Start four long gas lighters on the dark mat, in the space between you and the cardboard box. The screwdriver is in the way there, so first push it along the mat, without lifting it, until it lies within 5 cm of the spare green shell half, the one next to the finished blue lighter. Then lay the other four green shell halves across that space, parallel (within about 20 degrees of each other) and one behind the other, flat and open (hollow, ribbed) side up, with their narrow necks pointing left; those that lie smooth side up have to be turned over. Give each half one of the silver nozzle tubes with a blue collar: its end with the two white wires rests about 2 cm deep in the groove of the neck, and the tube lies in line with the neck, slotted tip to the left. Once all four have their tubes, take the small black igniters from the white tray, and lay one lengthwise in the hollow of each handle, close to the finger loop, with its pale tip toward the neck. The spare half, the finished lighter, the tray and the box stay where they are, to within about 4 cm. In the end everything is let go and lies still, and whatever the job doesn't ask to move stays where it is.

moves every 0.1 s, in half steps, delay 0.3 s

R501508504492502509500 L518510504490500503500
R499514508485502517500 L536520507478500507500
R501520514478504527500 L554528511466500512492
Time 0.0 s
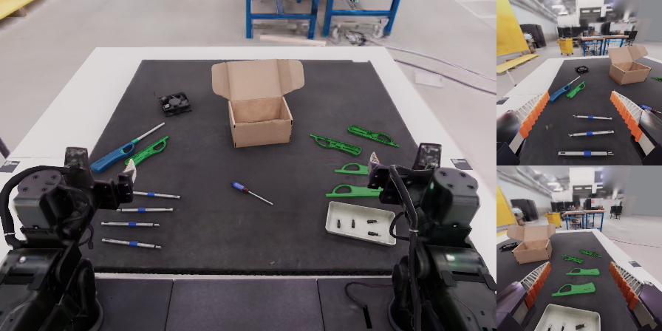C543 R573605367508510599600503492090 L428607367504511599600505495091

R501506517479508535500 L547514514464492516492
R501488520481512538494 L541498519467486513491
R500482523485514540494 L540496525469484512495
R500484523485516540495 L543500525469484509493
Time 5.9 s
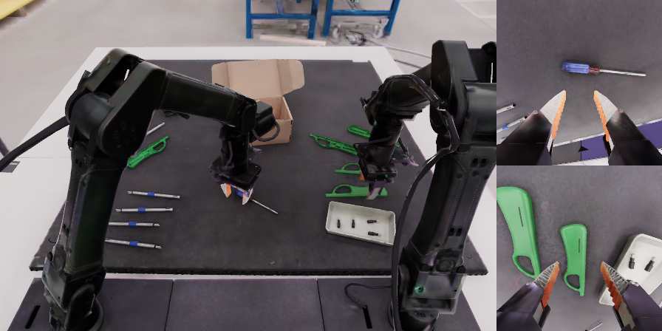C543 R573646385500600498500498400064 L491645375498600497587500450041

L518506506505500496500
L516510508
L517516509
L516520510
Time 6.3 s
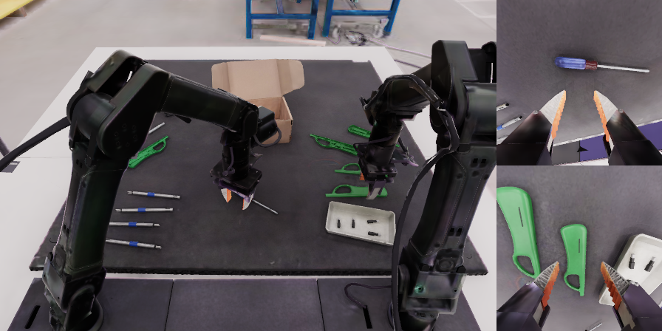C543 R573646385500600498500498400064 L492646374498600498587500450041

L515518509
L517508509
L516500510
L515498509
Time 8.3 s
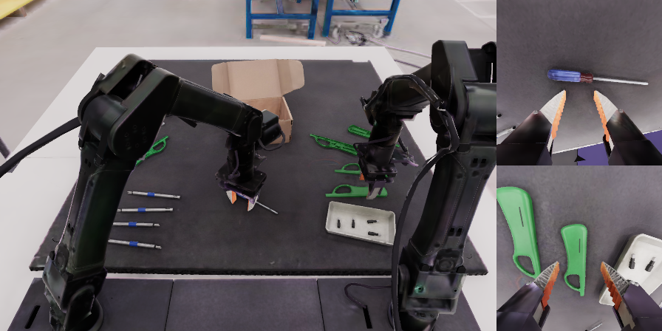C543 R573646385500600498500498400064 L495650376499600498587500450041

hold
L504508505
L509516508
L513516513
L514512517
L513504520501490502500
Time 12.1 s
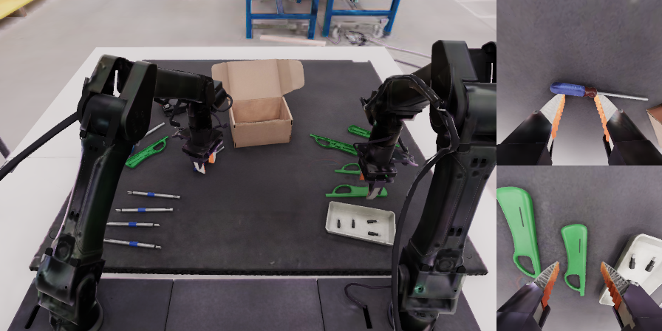C543 R573646385500600498500498400064 L466652412502600502545498589041

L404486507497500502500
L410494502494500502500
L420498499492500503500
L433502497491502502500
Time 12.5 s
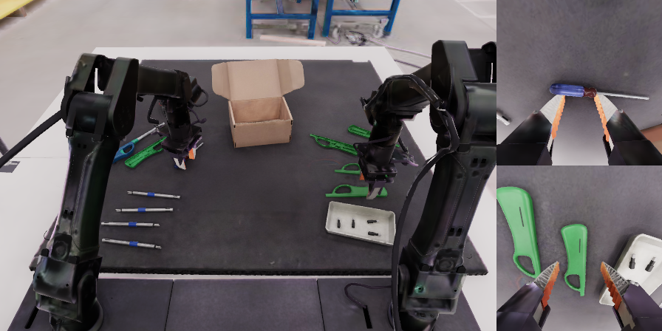C543 R573646385500600498500498400064 L452652416501600502541498591041

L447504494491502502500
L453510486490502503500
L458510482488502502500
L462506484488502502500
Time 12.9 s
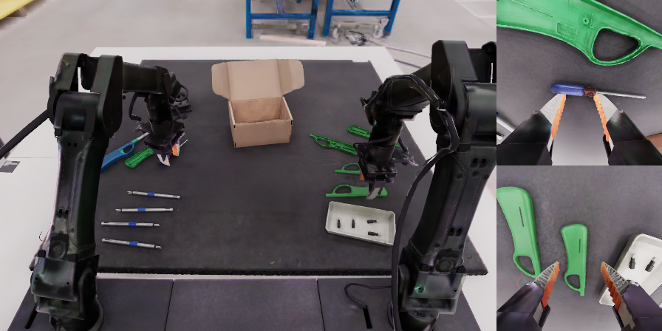C543 R573646385500600498500498400064 L442651419501600504538496592041

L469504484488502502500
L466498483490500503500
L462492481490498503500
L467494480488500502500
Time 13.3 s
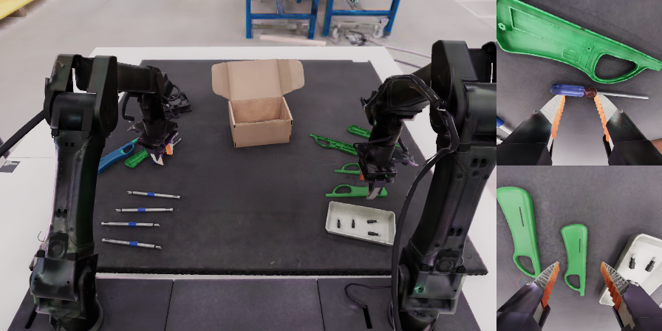C543 R573646385500600498500498400064 L438652420501600503537497593041

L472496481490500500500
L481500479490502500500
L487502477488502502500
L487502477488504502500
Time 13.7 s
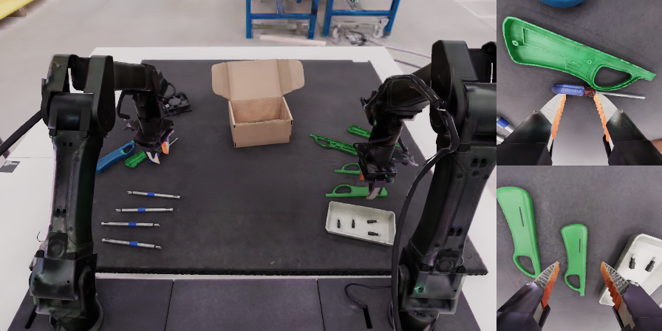C543 R573646385500600498500498400064 L435651421501600503536497593041

L487502477490504503500
L487504480491502502500
L490504485493500501500
L494504489
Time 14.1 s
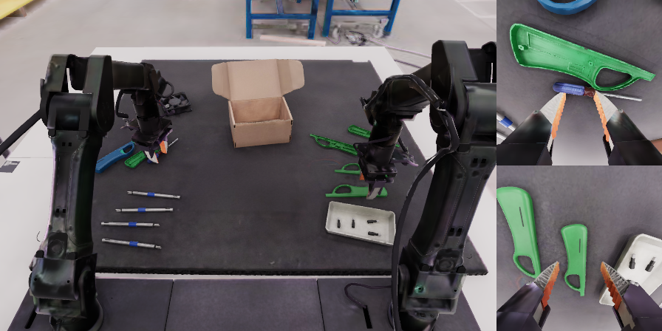C543 R573646385500600498500498400064 L434650420501600501536499593041

L497504492
L501504494
L501504494
L499504496
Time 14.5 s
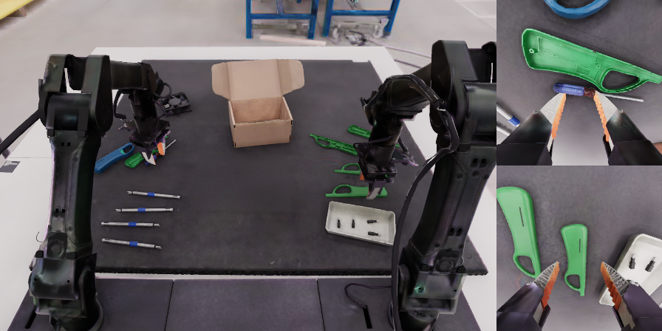C543 R573646385500600498500498400064 L433650419501600499537501593041

L499504496
L500504497
L500504497
L500504497
L500504497
L500504497
L500504497
R498508501500500500491 L500504497
R497518502500500500491 L500504497
R495526504500502500490 L500504497
R494528502500502500494 L500504497
R496522498 L500504497
R498520497 L500504497
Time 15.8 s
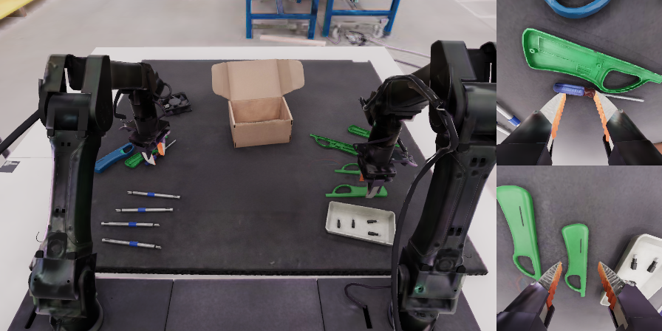C543 R572648386500600498500498400053 L433650418501600499537501593041

R499524493 L500504497
R498524488 L500504497
R500524487 L500504497
R500522487
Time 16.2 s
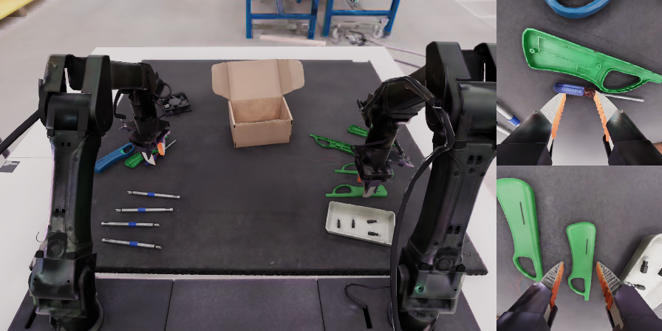C543 R572650388500600500500500400051 L433650418501600499537501593041

R499522486 L500504497
R499522486
R499518483
R499516483
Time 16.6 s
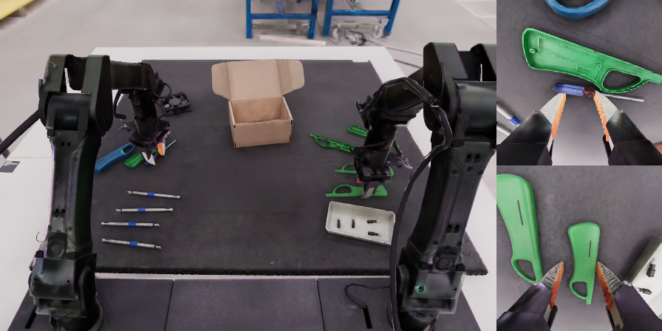C543 R572651389500600501500501400051 L433650418501600499537501593041

R499514483
R499512483
R499512483
R499510486
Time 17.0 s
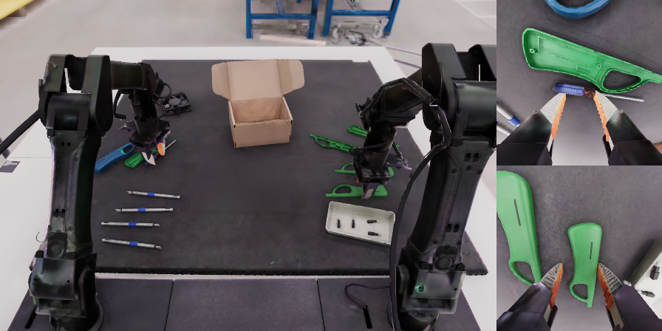C543 R572652389500600501500501400051 L433650418501600499537501593041

R499510486
R499510486
R499510486
R499510486
R499510486
R499510486
R499510486
R499510486
R499510486
R499506486496502501460 L502480499
R499502486496500501460 L503460500
R500502487497500500469 L513438490498510488500
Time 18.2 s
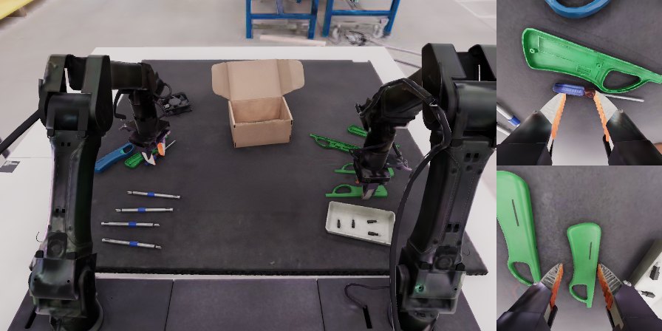C543 R572652388500600501500501400051 L433651418501600499537501593041

R500502487497500500470 L523418484500518474500
R499504486497500500470 L540406486509526463500
R499504486 L553394486516528452500
R498482488 L563382483522530447505
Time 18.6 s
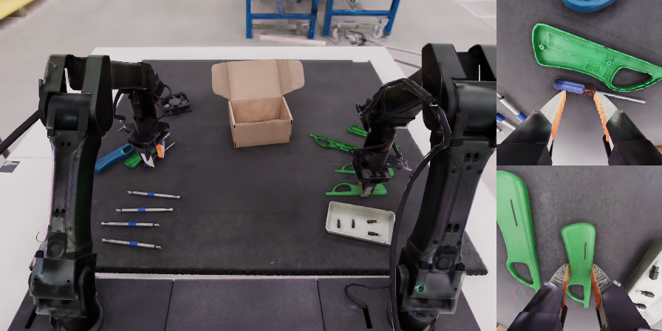C543 R572652388500600500500500400031 L434650414503600491539507592041

R498462491 L573372486529532444505
R496434488497500502490 L577372488534532443500
R494406489498498504490 L577378488535532441500
R488388494504488518490 L578384489537530440500
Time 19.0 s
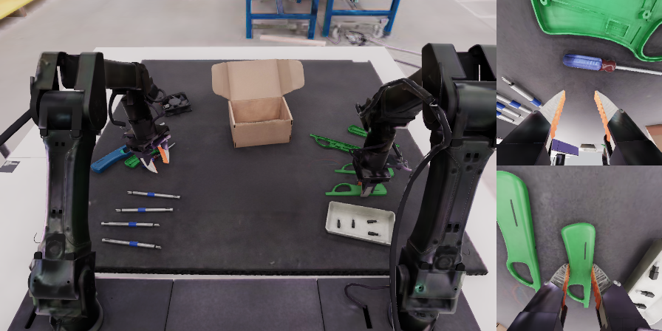C543 R572652388500600500500500400031 L440646406523596485550501587046

R478386492508476529490 L577384490541528439500
R465402479505468539490 L576384493544526440505
R455414469505462545490 L577380498550526437505
R444422468507462548490 L578380502553524438500
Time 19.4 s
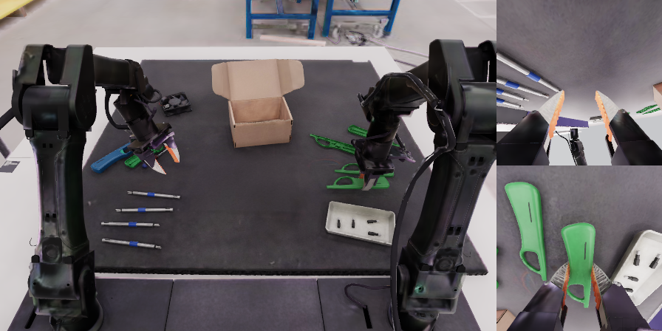C543 R570642388497600500504501400031 L450639397545588482558487580046

R434424471513460548490 L580380501554524437500
R426426472517460550490 L580382498557522437500
R425430470520462551490 L582380497559520436500
R421438465521462552490 L585380494562520436505
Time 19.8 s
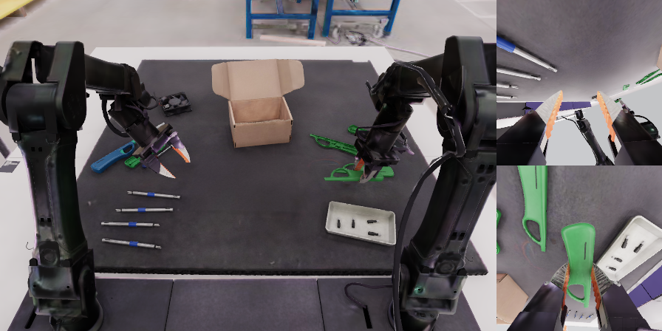C543 R563634385478597499520504402031 L458633389564575482559467574050

R418444461521462552490 L586378496563520435505
R416442462524464553490 L583378493565516433500
R417440466528464552490 L581376492566514432500
R414436469532466554490 L579374491566512432500
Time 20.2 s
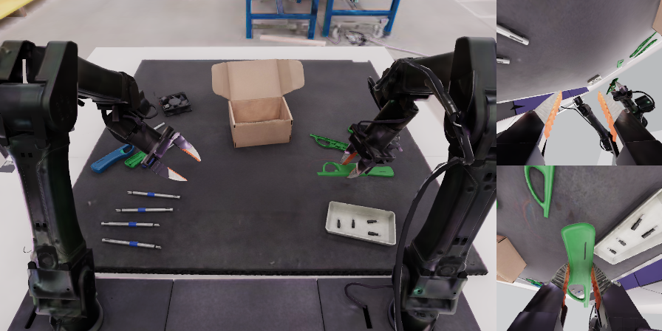C543 R554628381458591501533517407031 L468627382580558484552447566055

R413436474537466553490 L579372494568510431500
R414434479541468555490 L580372495567508429505
R415434483543470555490 L579370496567508429505
R416432485546474555490 L584368503568506428500
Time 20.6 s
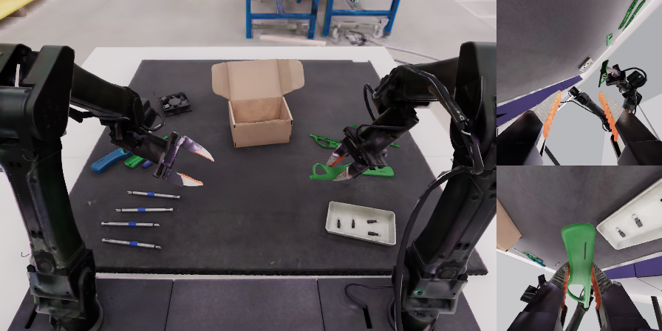C543 R543624375439580500541532414031 L477622374591539488539427556055

R439440494539480543490 L565370515565506441500
R438436496542482543490 L575366502569506435500
R457444504535486534490 L565368495565508443500
R445442492538484539490 L574372490562510446500
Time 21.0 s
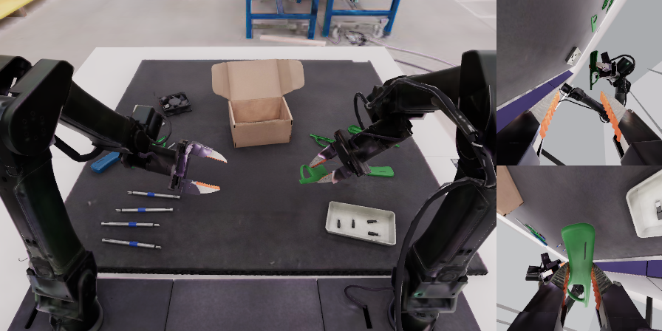C543 R533620371425566502542550425031 L485620372597523493523417550060

R439436490542484543490 L582382484557510450500
R428432483547482550490 L569390481552510456500
R425424486549482553490 L552390485550508463500
R424420491552484556490 L533394494548504467500
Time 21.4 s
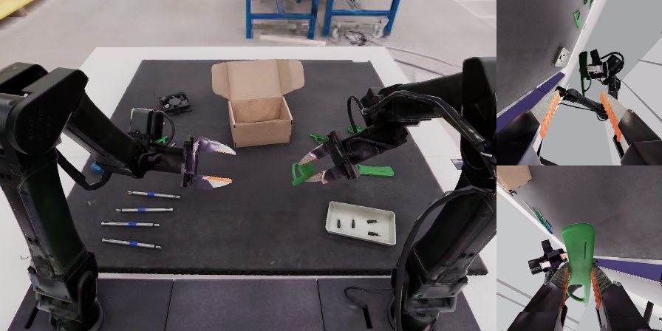C543 R526618370417556504540564434031 L491617373599512495513411543060

R427416494552486556490 L517402505546500474500
R447420501544490546490 L510414510541498481500
R455416505545492544490 L508426507536498484500
R460416504544492539490 L508432507534498485500
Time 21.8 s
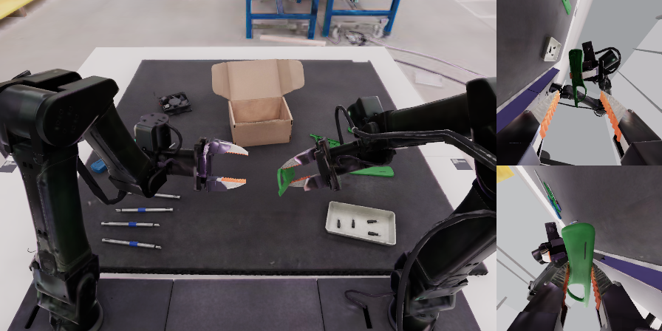C543 R516615365408539506530579446031 L497612370600503491506407537060

R459422494544490536490 L508432507534498485500
R465424495542490533490 L507438505531500488500
R478434497534492527490 L505444506527500489500
R482446496529492520490 L502452506524500491500
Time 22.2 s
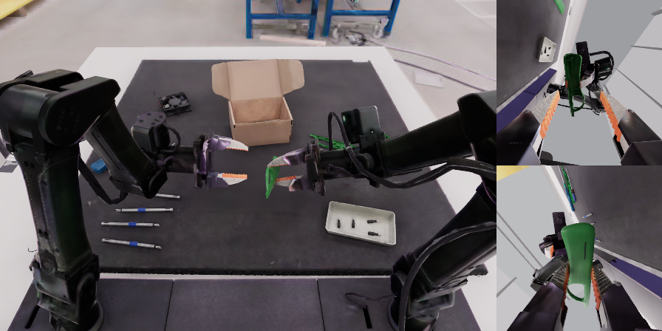C543 R509612364403524509518588456031 L497610370600501492504406534060

R482452494528492519490 L502468506516500495500
R481458489525492519490 L502486503508500497500
R483462488525494519490
R484460490526496517490
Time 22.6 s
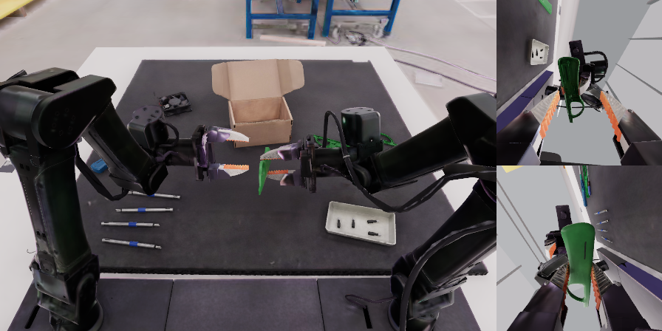C543 R506607365402515510511593465031 L498604371600498492500403524060

R488460494525496516490 L500506503
R493464498523498513490 L500508503
R498468501520500509490 L500508503
R500472500518500506490 L500508503
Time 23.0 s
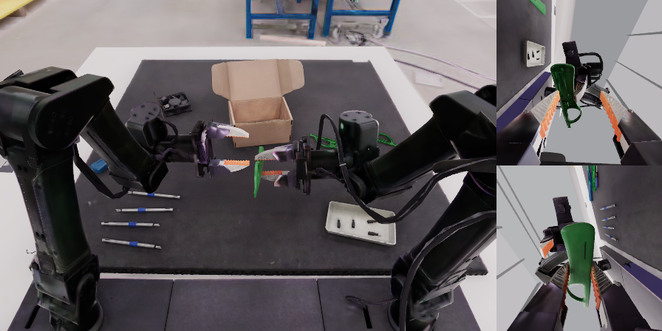C543 R503605363401509508506595469031 L498602371600497492498402521060

R500476497515500506490 L498508501
R500478497514500504490 L500508500
R500480497514500504490 L500508500
R500484500510500503490 L500508500
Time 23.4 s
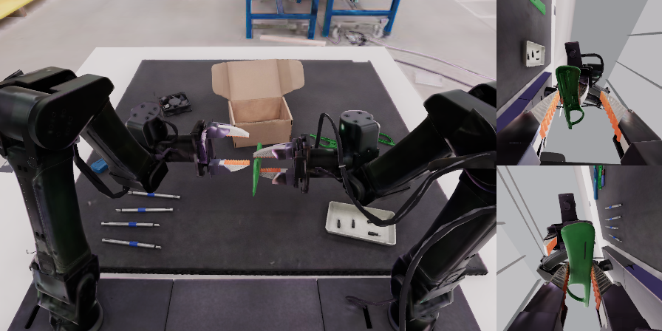C543 R503604363401507508504596472031 L498602371600497492498402521060

R502486499507500502490 L500508500
R502490499 L500506500
R502492499 L500504500
hold
